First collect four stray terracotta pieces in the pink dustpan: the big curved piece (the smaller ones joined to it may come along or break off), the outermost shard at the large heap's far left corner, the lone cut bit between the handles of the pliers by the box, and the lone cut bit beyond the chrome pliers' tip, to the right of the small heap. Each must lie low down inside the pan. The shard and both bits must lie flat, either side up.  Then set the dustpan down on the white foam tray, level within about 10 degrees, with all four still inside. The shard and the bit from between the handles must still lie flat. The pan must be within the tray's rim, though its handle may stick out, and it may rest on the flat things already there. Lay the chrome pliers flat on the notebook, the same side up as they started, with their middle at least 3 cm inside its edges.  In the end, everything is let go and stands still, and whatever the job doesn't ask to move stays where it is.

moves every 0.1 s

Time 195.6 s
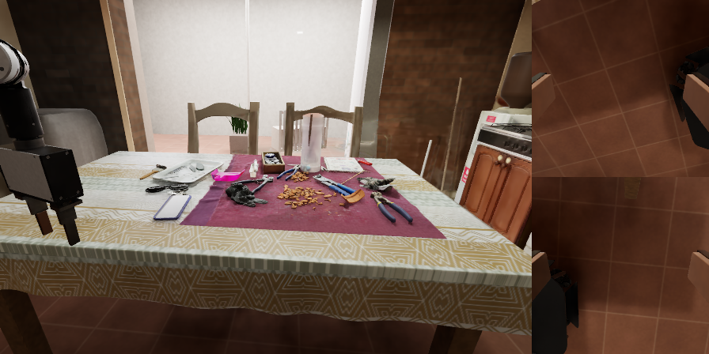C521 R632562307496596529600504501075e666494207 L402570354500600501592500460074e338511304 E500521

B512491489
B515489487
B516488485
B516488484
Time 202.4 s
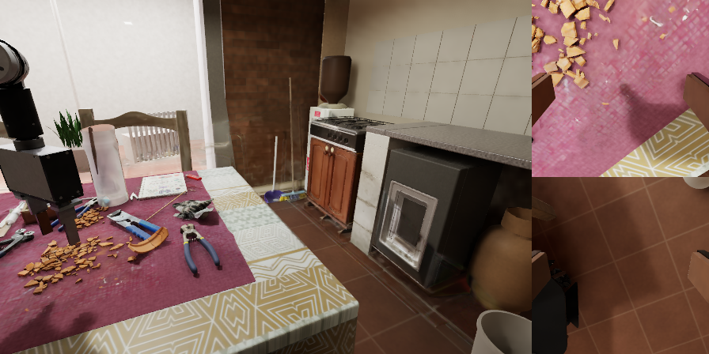C522 R634562305496596529600504501075e669494206 L404570352500600501592500461074e341512300 E500521

B517488484
B517488484
B517488484
B517489484
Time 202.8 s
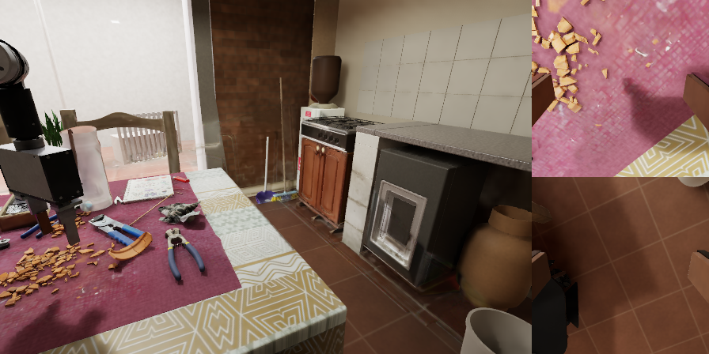C520 R633562308496596529600504501075e667494208 L403570356500600501592500460074e339511305 E500521

B517489484
B517489484
B517488484
B517488484
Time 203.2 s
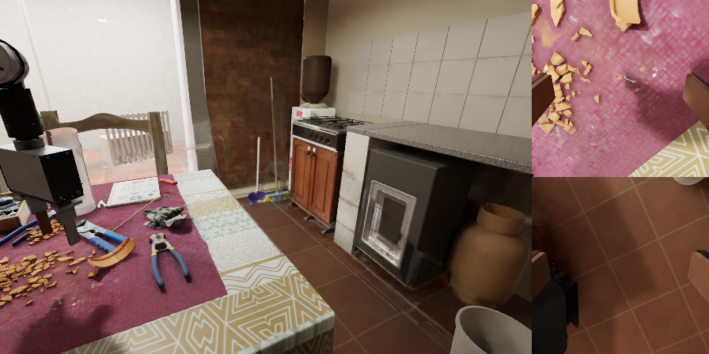C521 R632562305496596529600504500075e665494205 L402571354500600501592500460074e338512303 E500521

B517488484
B517488485
B517489485
B517489484
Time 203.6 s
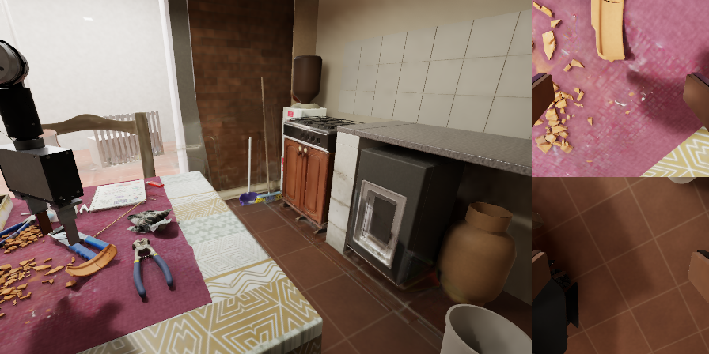C520 R631562305496596529600504500075e665494205 L402570354500600501592500460074e337511303 E500521

B517489484
B517488484
B513491488
B509494492
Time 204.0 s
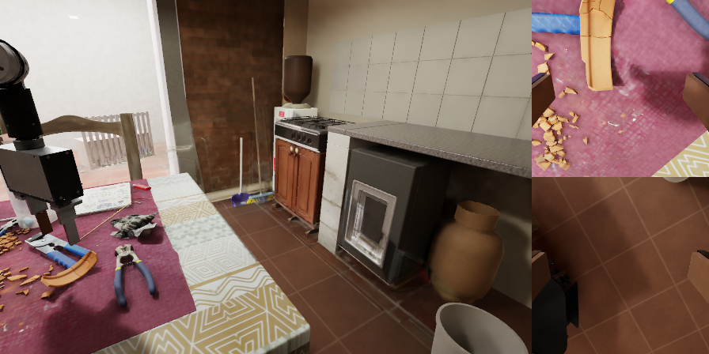C520 R631566308496596529600504501075e665498208 L401574356500600501592500460074e337515305 E500521

B505497496
hold
hold
hold
hold
